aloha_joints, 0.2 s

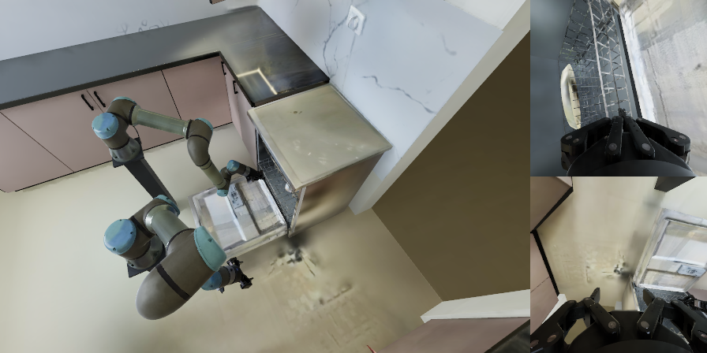R joints 23 -36 144 -206 -63 -74, 373 -530 458, 47 8 -88, -16 99 0, 87. L joints 60 16 59 -210 -80 -100, 742 81 177, 67 -18 -72, -69 19 -69, 0. Camera 357 -774 1681, 23 49 -84, 91 -42 0
[1.039, 0.287, 1.037, -3.656, -1.391, -1.752, 0.00, 0.397, -0.630, 2.512, -3.591, -1.092, -1.297, 0.99]

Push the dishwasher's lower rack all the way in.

[1.058, 0.329, 0.912, -3.594, -1.395, -1.734, 0.00, 0.397, -0.630, 2.512, -3.591, -1.092, -1.297, 1.00]
